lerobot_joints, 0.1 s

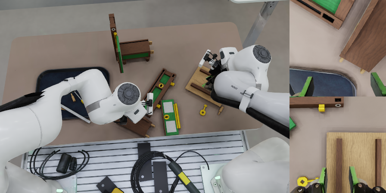R joints 25 -36 -22 -164 7 146 -53, 386 -330 97, 22 30 -93, 81 -59 0, 38. L joints -29 -11 -29 -141 20 132 22, 304 48 88, 30 13 -95, -96 6 -29, 85. Camera -163 -29 1156, 43 -2 -90, -8 -100 -1
{"right_j1.pos": 24.6, "right_j2.pos": -35.8, "right_j3.pos": -21.8, "right_j4.pos": -164.0, "right_j5.pos": 7.0, "right_j6.pos": 145.6, "right_j7.pos": -53.3, "right_grip.pos": 45, "left_j1.pos": -28.8, "left_j2.pos": -10.9, "left_j3.pos": -28.6, "left_j4.pos": -140.6, "left_j5.pos": 20.0, "left_j6.pos": 132.3, "left_j7.pos": 22.4, "left_grip.pos": 100}

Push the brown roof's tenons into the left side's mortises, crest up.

{"right_j1.pos": 24.7, "right_j2.pos": -35.8, "right_j3.pos": -21.8, "right_j4.pos": -164.0, "right_j5.pos": 7.0, "right_j6.pos": 145.6, "right_j7.pos": -53.3, "right_grip.pos": 45, "left_j1.pos": -30.6, "left_j2.pos": -7.3, "left_j3.pos": -30.7, "left_j4.pos": -136.4, "left_j5.pos": 20.4, "left_j6.pos": 127.4, "left_j7.pos": 25.7, "left_grip.pos": 100}
